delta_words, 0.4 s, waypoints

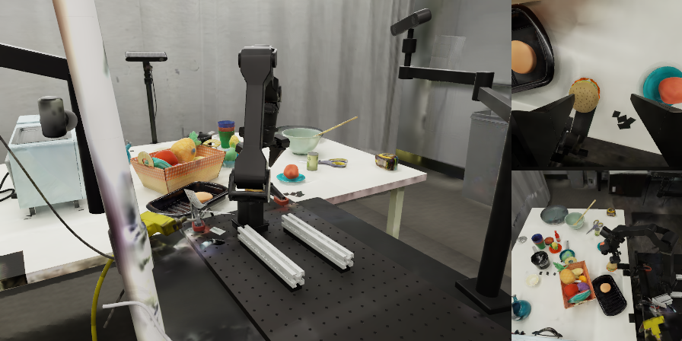R 14 392 1162, -13 99 11, 72 2 70, 85. Camera 477, 0 33 94, 100 1 0

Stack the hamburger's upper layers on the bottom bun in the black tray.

R left 19 down 7 near 37 tipaway 0 open 1
